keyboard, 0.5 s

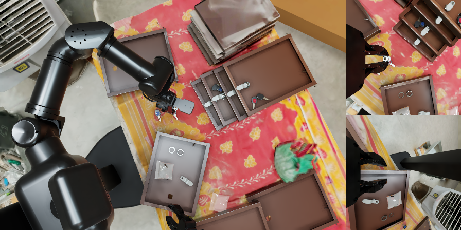R -12 1178 -322, -48 83 28, 22 -19 96, 44. L 2 1169 144, 22 97 -9, -38 0 -92, 19. Camera 1229, 0 100 9, 100 0 0

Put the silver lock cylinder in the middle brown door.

L> a36 f3 s129 e5 x19
